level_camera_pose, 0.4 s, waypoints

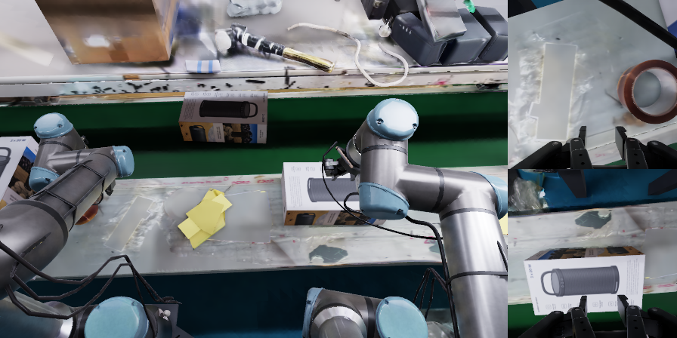R 231 681 435, -1 97 26, -100 -1 0, 44. L -488 876 507, 0 100 0, -97 0 26, 40. Camera 972, 0 83 56, 100 0 0
R558670359499597526400499500044 L378719377500600500403500526040

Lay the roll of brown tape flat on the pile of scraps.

R558670359500597526400499501044 L372720372500600500404500526044
